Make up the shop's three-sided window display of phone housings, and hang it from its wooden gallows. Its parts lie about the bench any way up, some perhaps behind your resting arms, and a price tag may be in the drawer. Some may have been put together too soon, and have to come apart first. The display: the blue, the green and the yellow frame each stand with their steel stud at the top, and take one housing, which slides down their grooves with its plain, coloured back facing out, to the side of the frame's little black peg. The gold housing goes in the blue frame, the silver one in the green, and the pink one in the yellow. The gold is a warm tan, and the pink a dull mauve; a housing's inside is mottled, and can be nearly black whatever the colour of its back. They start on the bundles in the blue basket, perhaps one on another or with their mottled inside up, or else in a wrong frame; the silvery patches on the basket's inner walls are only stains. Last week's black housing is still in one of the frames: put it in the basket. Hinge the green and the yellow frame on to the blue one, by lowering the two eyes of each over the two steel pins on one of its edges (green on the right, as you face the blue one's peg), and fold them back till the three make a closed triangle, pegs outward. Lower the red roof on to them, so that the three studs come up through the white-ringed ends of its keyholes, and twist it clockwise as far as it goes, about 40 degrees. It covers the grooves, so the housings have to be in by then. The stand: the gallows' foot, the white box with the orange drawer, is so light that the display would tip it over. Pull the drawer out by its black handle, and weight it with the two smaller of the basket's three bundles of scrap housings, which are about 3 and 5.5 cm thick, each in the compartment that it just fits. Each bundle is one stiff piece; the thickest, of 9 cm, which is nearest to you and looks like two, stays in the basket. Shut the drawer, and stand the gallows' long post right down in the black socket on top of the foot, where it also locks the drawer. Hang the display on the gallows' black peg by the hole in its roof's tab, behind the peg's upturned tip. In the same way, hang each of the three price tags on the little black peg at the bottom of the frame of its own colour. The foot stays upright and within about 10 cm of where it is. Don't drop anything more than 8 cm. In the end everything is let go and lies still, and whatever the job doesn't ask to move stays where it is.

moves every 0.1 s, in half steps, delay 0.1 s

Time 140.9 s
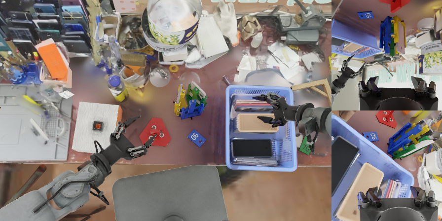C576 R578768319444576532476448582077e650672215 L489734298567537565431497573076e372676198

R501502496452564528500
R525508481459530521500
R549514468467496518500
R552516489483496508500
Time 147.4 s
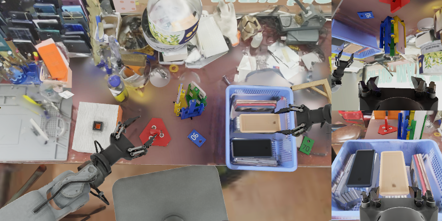C576 R599780308427568498501504600068e645665244 L489734298567537565431497573076e372676198

R474424515515492494490
R462442515524482487490
R448450515528478487490
R447458517528478485490
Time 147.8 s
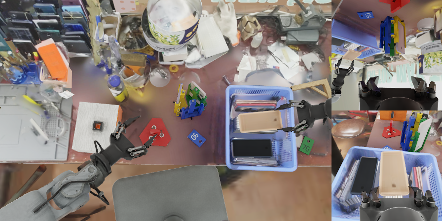C576 R595769309432574498492495600068e649665231 L489734298567537565431497573076e372676198

R446462511526478485490
R446460511526476485490
R446462511526476485490
R446462511524476483490
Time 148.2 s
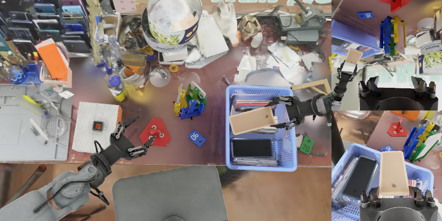C576 R585763310443582501474480594068e650667225 L489734298567537565431497573076e372676198

R446464509524476483490
R446464509526476483490
R446464509524476483490
R445464507524476485490
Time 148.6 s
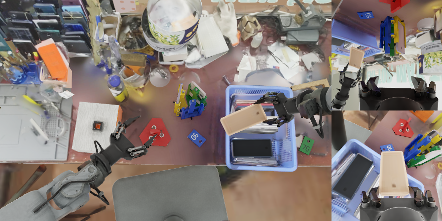C576 R576757312454589507455470584068e650668225 L489734298567537565431497573076e372676198

R446464509524474483490
R447466507524474483490
R444464509524474483490
R445466507524474483490
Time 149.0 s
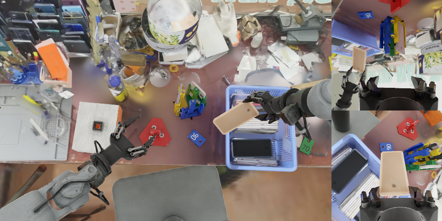C576 R567751313464592515438465570068e649667228 L489734298567537565431497573076e372676198

R445464507526474483490
R445466507524476483490
R445466507525476481490
R447466505525474481490
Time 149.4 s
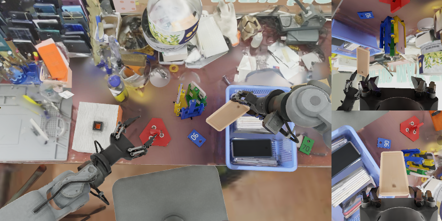C576 R558746315473593526423464552068e648664235 L489734298567537565431497573076e372676198

R445466503525472481490
R447466505525474481490
R445466505522474483490
R447468505523474481490
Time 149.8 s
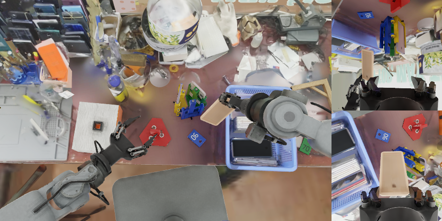C576 R548740316481591537411468531068e645659244 L489734298567537565431497573076e372676198

R449468505525474481490
R445468503525472481490
R447468503525474481490
R445468503525474481490
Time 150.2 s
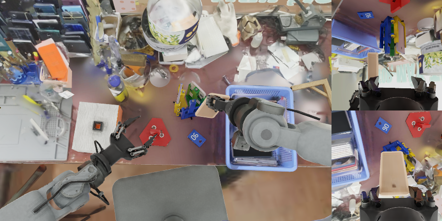C576 R539734318486586550403478511068e639652256 L489734298567537565431497573076e372676198

R445468503523474481490
R445468503523474481490
R447466505525474481490
R445468501525472481490
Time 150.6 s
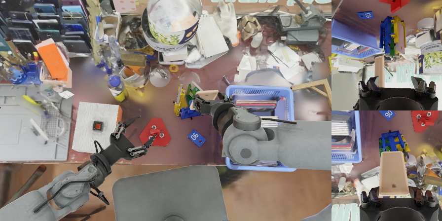C576 R530728319488578561401491491068e630646267 L489734298567537565431497573076e372676198

R466482498513482490490
R487496494502494496490
hold
hold
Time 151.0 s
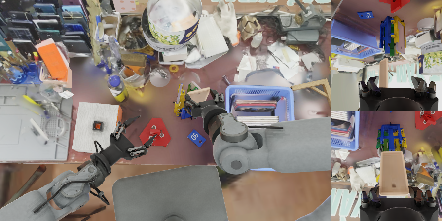C576 R525726319487574566402499481068e624642272 L489734298567537565431497573076e372676198

hold
hold
hold
hold
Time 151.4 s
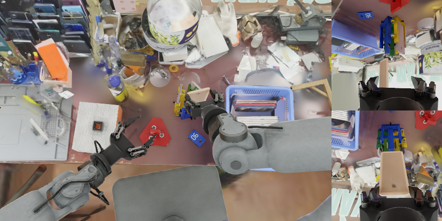C576 R525725319487574566402499482068e624642273 L489734298567537565431497573076e372676198

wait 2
R502520502
R501542504500502502490
R502554500
R502548500e482502518
R502530500e484492514
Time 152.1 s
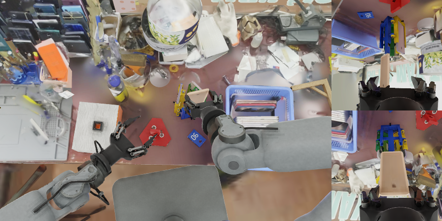C576 R525732320487573567402498482068e623644275 L489734298567537565431497573076e372676198

R502524502
R499520506
R500522502
R500520500
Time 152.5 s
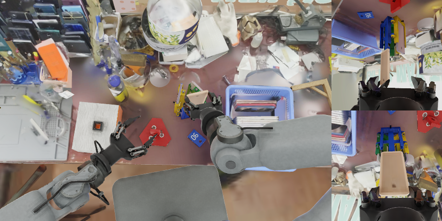C576 R525736320487573567402498482068e620643276 L489734298567537565431497573076e372676198

R500518500
R500516500e487494510
R500512500e487492508
R500508502
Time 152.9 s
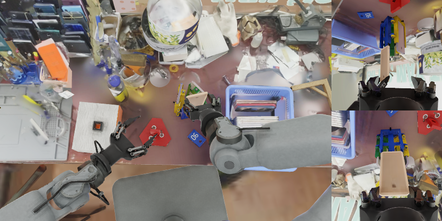C576 R525739320487574566402498482068e619643278 L489734298567537565431497573076e372676198

R500510502
R500512502
R500510500
R500504500
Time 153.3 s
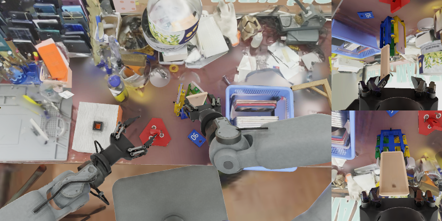C576 R525741320487574566402498482068e618643278 L489734298567537565431497573076e372676198

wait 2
R498502500
R498500502500502500490
R498506502
R498510502
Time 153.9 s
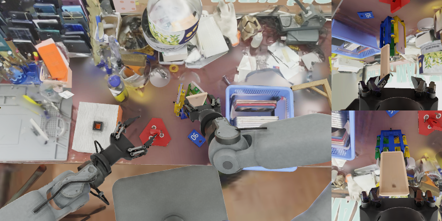C576 R525741320487574566401498483068e618643279 L489734298567537565431497573076e372676198

R500514500
R500514500
R500512500
R500510500e489494507
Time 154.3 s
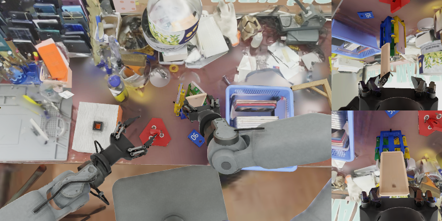C576 R525743320487574567401498483068e616644280 L489734298567537565431497573076e372676198

R500512500e489492507
R500508502
R500504502
hold
